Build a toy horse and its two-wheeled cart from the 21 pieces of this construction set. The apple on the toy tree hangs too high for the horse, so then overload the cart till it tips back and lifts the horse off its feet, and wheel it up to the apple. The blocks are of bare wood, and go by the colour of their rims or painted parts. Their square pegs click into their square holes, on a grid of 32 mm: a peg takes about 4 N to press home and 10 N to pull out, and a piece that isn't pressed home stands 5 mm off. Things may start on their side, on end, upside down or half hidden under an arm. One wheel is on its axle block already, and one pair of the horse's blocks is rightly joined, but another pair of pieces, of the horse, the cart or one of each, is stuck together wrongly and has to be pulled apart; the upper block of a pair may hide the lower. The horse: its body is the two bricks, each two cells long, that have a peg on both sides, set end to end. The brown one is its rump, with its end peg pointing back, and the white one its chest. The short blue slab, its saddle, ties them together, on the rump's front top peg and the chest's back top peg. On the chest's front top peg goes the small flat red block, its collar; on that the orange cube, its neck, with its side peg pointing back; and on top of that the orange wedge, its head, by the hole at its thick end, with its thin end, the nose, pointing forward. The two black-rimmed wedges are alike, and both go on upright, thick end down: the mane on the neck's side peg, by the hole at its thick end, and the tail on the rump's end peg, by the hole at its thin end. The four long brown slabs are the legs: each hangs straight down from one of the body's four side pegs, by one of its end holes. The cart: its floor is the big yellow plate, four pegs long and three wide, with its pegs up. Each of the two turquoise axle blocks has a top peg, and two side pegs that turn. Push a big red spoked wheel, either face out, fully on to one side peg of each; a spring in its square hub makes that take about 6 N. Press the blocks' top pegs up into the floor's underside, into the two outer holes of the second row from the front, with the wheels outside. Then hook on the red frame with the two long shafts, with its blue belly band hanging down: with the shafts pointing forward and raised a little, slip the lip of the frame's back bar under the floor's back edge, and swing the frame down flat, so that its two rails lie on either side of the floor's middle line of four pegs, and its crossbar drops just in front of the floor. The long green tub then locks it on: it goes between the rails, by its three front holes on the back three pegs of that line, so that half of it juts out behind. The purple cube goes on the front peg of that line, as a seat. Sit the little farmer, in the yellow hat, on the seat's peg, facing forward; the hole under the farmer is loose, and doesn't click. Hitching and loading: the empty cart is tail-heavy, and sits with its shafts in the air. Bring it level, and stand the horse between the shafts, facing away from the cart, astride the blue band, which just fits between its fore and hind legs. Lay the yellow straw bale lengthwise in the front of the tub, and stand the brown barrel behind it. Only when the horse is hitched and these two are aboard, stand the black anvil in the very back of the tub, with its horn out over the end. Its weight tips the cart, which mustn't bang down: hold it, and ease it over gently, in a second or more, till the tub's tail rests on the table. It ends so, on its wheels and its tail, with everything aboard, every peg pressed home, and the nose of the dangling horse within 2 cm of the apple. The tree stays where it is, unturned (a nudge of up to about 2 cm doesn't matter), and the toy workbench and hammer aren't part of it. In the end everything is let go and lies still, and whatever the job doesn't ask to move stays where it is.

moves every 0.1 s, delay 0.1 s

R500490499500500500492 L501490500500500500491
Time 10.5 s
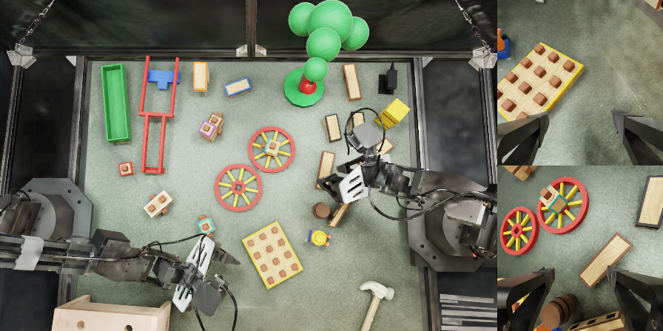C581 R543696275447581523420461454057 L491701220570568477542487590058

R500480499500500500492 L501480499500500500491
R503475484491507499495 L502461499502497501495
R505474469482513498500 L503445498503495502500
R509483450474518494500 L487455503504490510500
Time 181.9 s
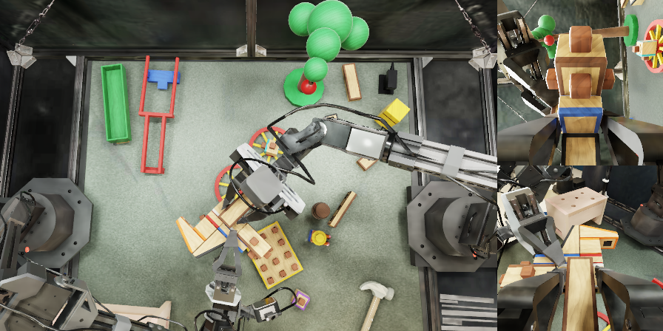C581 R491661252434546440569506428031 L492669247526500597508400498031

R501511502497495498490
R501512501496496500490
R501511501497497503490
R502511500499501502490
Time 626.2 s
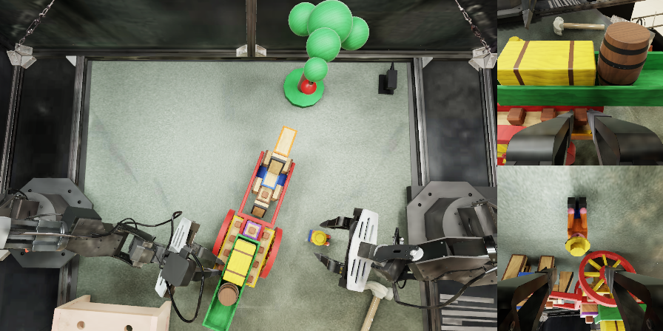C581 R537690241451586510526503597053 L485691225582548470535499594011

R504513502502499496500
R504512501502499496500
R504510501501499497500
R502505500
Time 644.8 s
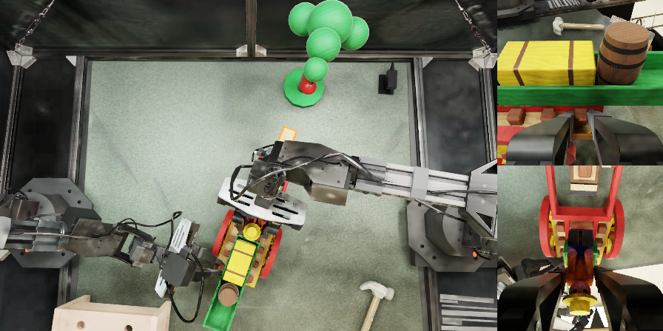C581 R499672245484588456405499533028 L485691225582548470535499594011

hold
hold
R500502499
hold
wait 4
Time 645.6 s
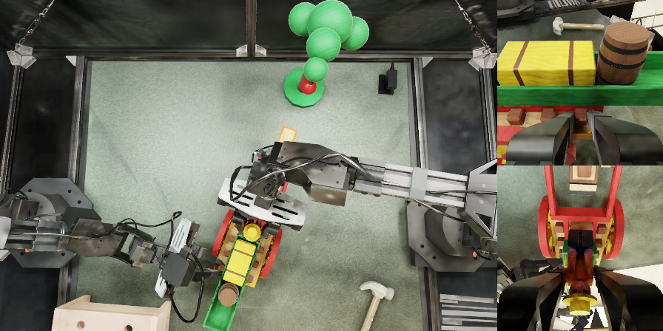C581 R499673244484588456405499532028 L485691225582548470535499594011

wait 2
R500503501
R500506500
R500506500
R501507500
R501509500
R501508501
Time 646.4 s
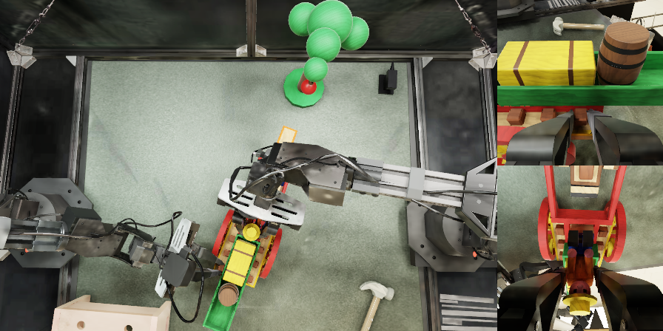C581 R499674244484588456405499532028 L485691225582548470535499594011

R500500500
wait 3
R500504500
R500506500
R500508500
R500509500
R500510500
R500500500
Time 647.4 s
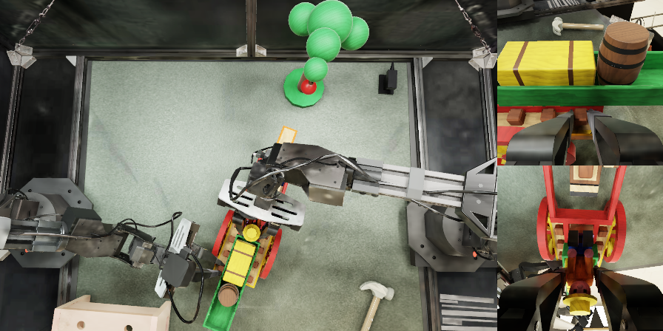C581 R499674244484588455405499532028 L485691225582548469535500594011

hold
R501502499
hold
R501497500
R500493500
R500490500
R499486500
R499488500
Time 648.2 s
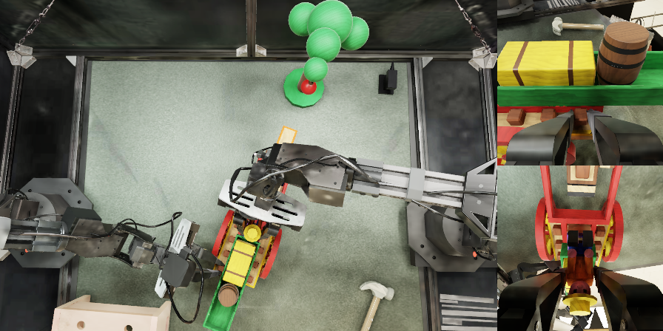C581 R500674244486588456405501532028 L485691225582548469535499594011

R498490500
R497491500
R498492501
R497491501
R498492501
R499493501
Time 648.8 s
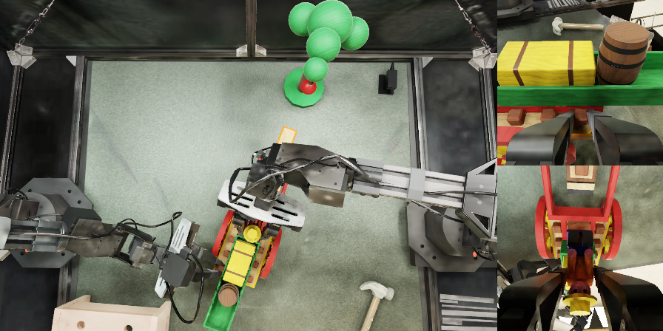C581 R499673244486588456405501532028 L485691225582548470535499594011

R499494500
R499496500
hold
hold
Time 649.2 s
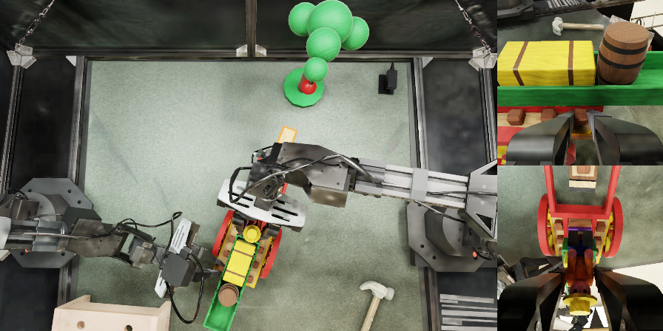C581 R499671244484588456405499532028 L485691225582548470535499594011

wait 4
R501500502
R500500504
R499501504
R500504504
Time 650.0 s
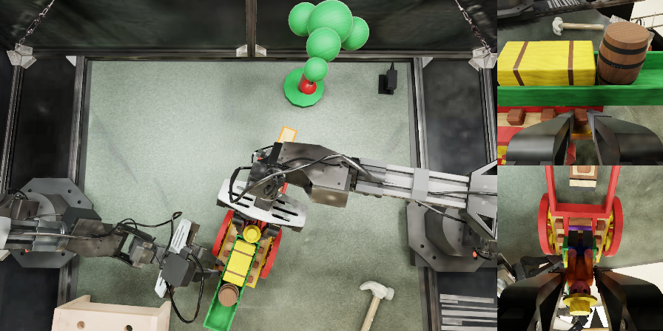C581 R499671244484588456405499532028 L485691225582548470535499594011

R500506503
R500507504
R501507504
R502507503
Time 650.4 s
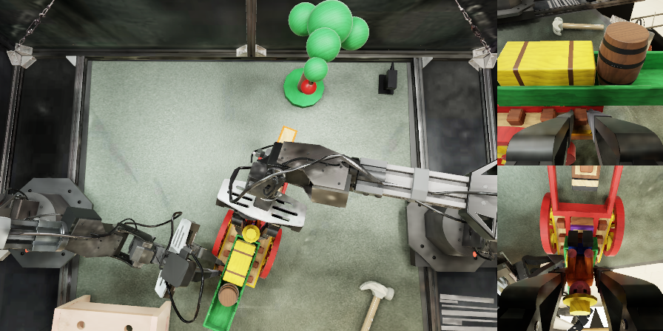C581 R499671244483588456405498532028 L485691225582548470535499594011

R502507503
R502507503
R502507503
R502507502
R501505502
R501505501
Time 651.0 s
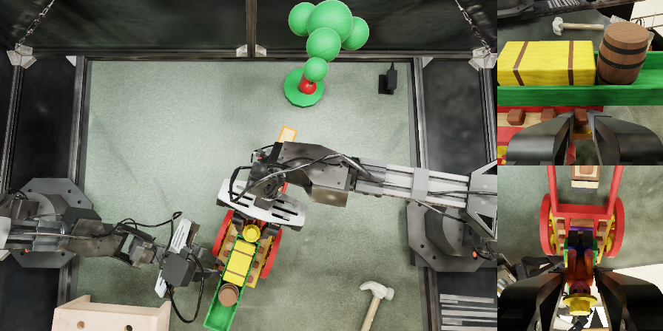C581 R499671244484588456405498532028 L485691225582548470535499594011

R501503500
R500502500
hold
hold
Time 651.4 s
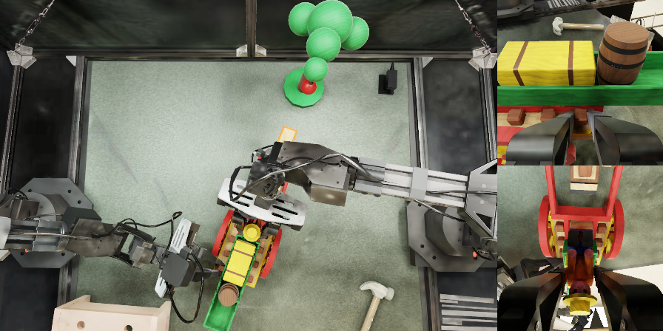C581 R499672244484588456405499532028 L485691225582548470535499594011

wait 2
R500497501
R500494502500499499490
R500497502
R498498502
R497500502
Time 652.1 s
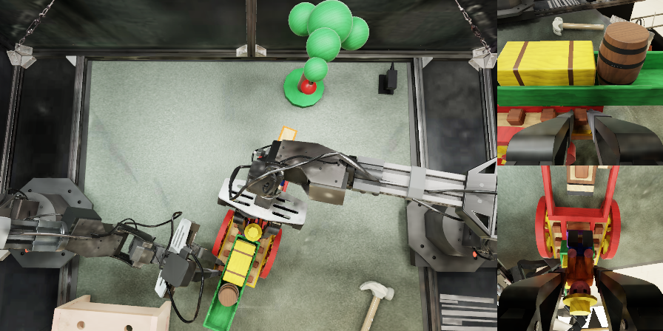C581 R500672244487588455405501531028 L485691225582548470535499594011

R498502502
R497500502
R498499501
hold
